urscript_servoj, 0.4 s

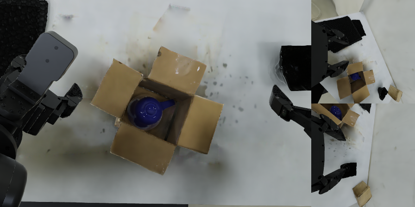R joints 41 -21 -11 -142 -25 55 -3, 299 -279 194, 64 8 -76, 14 -99 1, 105. L joints 35 31 1 -150 12 71 -14, 265 210 204, 46 -28 -84, -51 -86 0, 69. Camera 134 212 925, 13 -25 -96, 5 -96 26
servoj([0.7180, -0.3700, -0.1906, -2.4786, -0.4324, 0.9653, -0.0591]) # right
rq_move(0) # right
servoj([0.6186, 0.5400, 0.0257, -2.6119, 0.2108, 1.2396, -0.2417]) # left
rq_move(88) # left

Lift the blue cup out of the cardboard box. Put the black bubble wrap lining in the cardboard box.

servoj([0.4258, -0.4345, -0.2146, -2.3077, -0.5207, 1.2664, -0.0279]) # right
servoj([0.0201, 0.6471, -0.3423, -2.4285, 0.9871, 1.5616, 0.4746]) # left
rq_move(91) # left
